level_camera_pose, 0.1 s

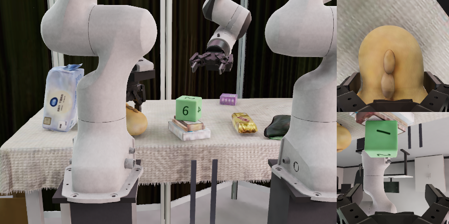R 129 181 1208, -35 37 -86, 93 0 -38, 85. L -129 321 1120, -1 100 0, -63 0 -78, 85. Camera 375, 0 26 97, 100 0 0
R532545552465537414593500462085 L468580530499600500437500422085

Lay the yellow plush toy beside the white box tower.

L468574531500600497437498423085
